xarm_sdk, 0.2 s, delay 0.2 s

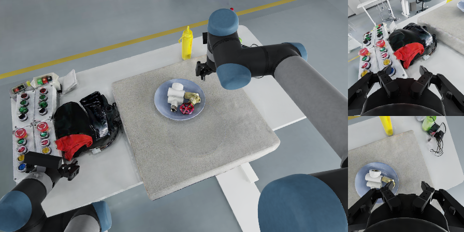R 665 -289 182, 17 -18 -97, -35 -93 11, 84. L 602 309 77, 69 -21 -69, -46 -86 -21, 85. Camera 178 64 845, 49 -19 -85, -36 -93 0
right.set_servo_cartesian([664.7, -289.1, 181.8, 173.3, -12.7, -19.1])
right.set_gripper_position(845)
left.set_servo_cartesian([601.6, 309.0, 77.3, -163.3, -43.9, -40.0])
left.set_gripper_position(848)

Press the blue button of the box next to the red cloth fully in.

right.set_gripper_position(846)
left.set_servo_cartesian([600.5, 308.0, 70.8, -163.6, -43.6, -39.9])
left.set_gripper_position(846)
